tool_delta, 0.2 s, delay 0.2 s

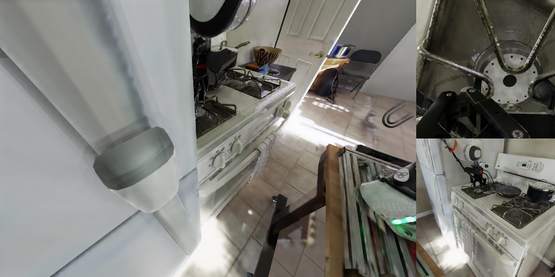R -34 251 428, 0 100 0, -42 0 -91, 68. Camera 276, 2 70 72, 100 -2 0

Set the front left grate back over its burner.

R495499506500500500520
